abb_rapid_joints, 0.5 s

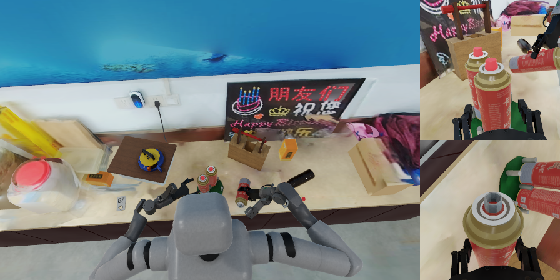R joints -30 64 9 -127 -30 -25 48, 303 -197 110, 31 53 -79, 48 63 61, 64. L joints 14 46 18 -109 -33 -7 -37, 354 67 140, 44 -89 -10, -90 -44 -1, 71. Camera -85 -13 1249, 55 -1 -83, -5 -100 -2
T_ROB_R: MoveAbsJ [-29.7,64.0,8.6,-126.6,-30.3,-25.1,48.0], vmax, fine, tool0;
T_ROB_R: g_MoveTo 63.7;
T_ROB_L: MoveAbsJ [14.3,45.8,18.1,-109.1,-33.1,-7.2,-37.4], vmax, fine, tool0;
T_ROB_L: g_MoveTo 71.5;

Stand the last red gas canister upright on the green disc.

T_ROB_R: MoveAbsJ [-24.0,57.9,6.9,-126.1,-1.9,-4.1,54.9], vmax, fine, tool0;
T_ROB_R: g_MoveTo 22.3;
T_ROB_L: g_MoveTo 72.4;
